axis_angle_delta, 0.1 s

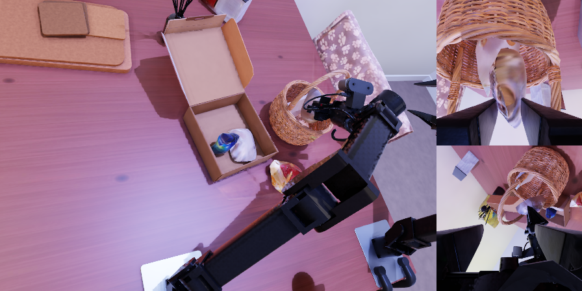R 340 -311 273, 47 73 -49, -83 17 -54, 67. L 379 -95 161, 73 -6 -68, 12 99 4, 26. Camera 14 501 743, 37 -40 -84, -19 -91 36

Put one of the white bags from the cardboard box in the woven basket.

right position: 0.0 0.0 0.0; gripper: 6.6
left position: 1.1 -0.1 -1.8; rotation: -0.39 0.92 0.00 1.5; gripper: 0.0
